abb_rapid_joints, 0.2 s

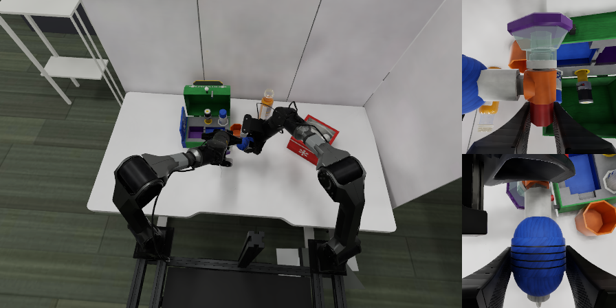R joints 29 118 -94 25 59 -65, 363 -2 136, 2 46 -89, 100 -9 -2, 56. L joints -43 98 -57 74 30 82, 388 92 155, 76 -6 -65, 6 100 -2, 22. Camera -136 40 961, 48 2 -88, 8 -100 2
T_ROB_R: MoveAbsJ [29.4,118.5,-94.2,25.2,58.6,-65.2], vmax, fine, tool0;
T_ROB_R: g_MoveTo 55.9;
T_ROB_L: MoveAbsJ [-42.8,98.4,-57.4,73.7,30.1,82.0], vmax, fine, tool0;
T_ROB_L: g_MoveTo 21.7;

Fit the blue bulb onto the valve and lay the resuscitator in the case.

T_ROB_R: MoveAbsJ [29.0,118.5,-94.1,25.6,59.0,-66.1], vmax, fine, tool0;
T_ROB_R: g_MoveTo 15.0;
T_ROB_L: MoveAbsJ [-42.9,98.1,-56.9,74.3,29.6,81.2], vmax, fine, tool0;
T_ROB_L: g_MoveTo 0.0;
